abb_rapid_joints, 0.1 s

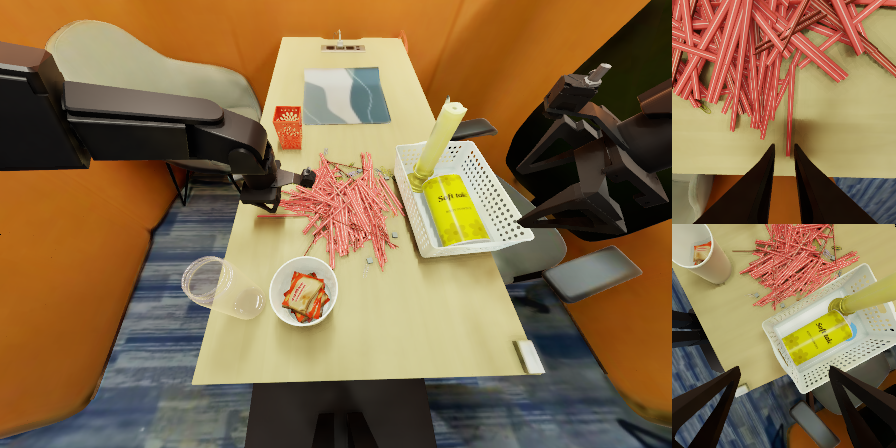R joints -70 77 65 -129 -92 15 75, 400 -245 220, 15 34 -93, 91 -42 -1, 99. L joints 83 -38 -110 97 69 -25 -64, 512 159 40, 1 0 -100, -100 0 -1, 21. Torso joints 120. Base. Camera 221 24 444, 51 -2 -86, -2 -100 1
T_ROB_R: MoveAbsJ [-70.2,77.5,65.3,-128.8,-92.2,14.8,75.1], vmax, fine, tool0;
T_ROB_R: g_MoveTo 99.2;
T_ROB_L: MoveAbsJ [83.5,-37.9,-109.7,97.3,68.9,-25.1,-64.4], vmax, fine, tool0;
T_ROB_L: g_MoveTo 21.3;
Set_torso [119.9];
Set_base [0.0,0.0,0.0];

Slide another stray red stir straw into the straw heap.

T_ROB_R: g_MoveTo 100.0;
T_ROB_L: MoveAbsJ [83.2,-37.9,-109.7,97.0,68.5,-25.1,-64.0], vmax, fine, tool0;
T_ROB_L: g_MoveTo 22.0;
